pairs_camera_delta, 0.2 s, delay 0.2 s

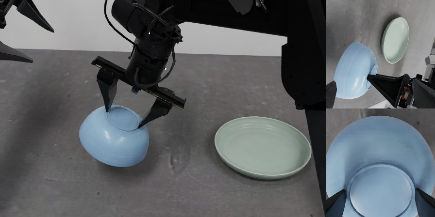R -69 12 777, -36 71 60, 89 46 -2, 61. L -224 -117 765, 74 45 49, 63 -72 -28, 65. Camera 592, 0 -83 -56

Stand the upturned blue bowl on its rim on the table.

R: position x=-20 y=+35 z=+16 rotation rx=-5.5 ry=+11.0 rz=-14.6 grip=-14 | L: position x=-25 y=+16 z=+4 rotation rx=-3.2 ry=-5.4 rz=+7.4 grip=+1
